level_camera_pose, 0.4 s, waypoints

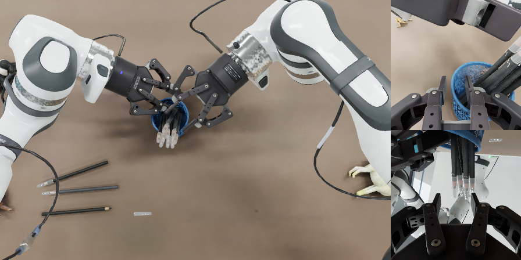R -30 708 109, -74 20 -64, 67 24 -70, 50. L -42 787 164, 83 47 -30, -33 -2 -94, 32. Camera 883, 1 99 12, 100 -1 0
R493677277426520436567524430050 L490697291583547470467498406032

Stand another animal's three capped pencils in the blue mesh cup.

R505672278427525436568531434050 L489688292584547471468499405032
